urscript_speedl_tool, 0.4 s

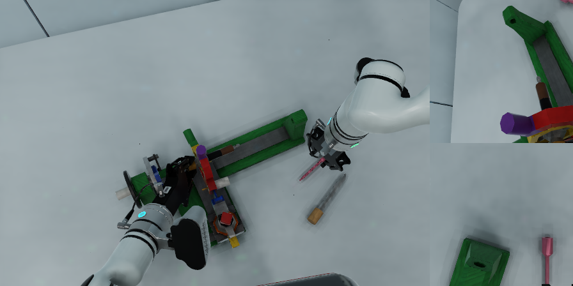R 200 977 250, -5 100 0, 66 3 -75, 23. L -48 963 225, 31 62 72, 13 73 -68, 21. Camera 1063, 0 96 27, 100 0 0

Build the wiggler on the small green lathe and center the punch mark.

speedl(in_tool([0.009, 0.012, 0.004, 0.00, 0.05, -0.04]), a=5) # right
rq_move(166) # right
speedl(in_tool([0.000, 0.000, 0.000, 0.00, 0.00, 0.00]), a=5) # left
rq_move(255) # left
